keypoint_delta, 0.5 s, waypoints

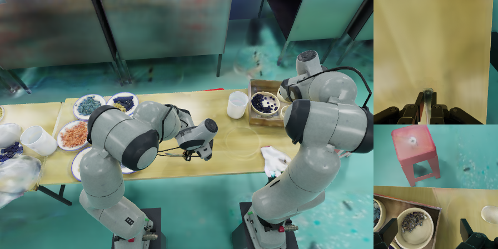R 622 928 741, 45 89 3, 9 -1 -100, 88. L -42 1120 537, -35 93 6, -15 0 -99, 14. Camera 1171, -2 84 55, 100 3 0

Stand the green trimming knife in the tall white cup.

L574390621608515504590516476
